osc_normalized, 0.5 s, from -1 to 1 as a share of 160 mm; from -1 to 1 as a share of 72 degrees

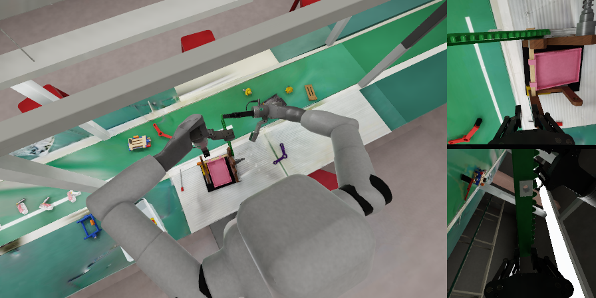R 493 -95 187, 28 95 10, -49 6 87, 18. L 389 49 152, -1 -7 -100, -99 15 0, 18. Camera 129 95 1014, 26 -13 -96, -45 -89 0

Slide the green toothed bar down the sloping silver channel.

[-0.046, 0.011, -0.037, -0.001, 0.000, 0.000, 1.00, 0.000, 0.000, 0.000, 0.000, 0.000, 0.000, 0.52]
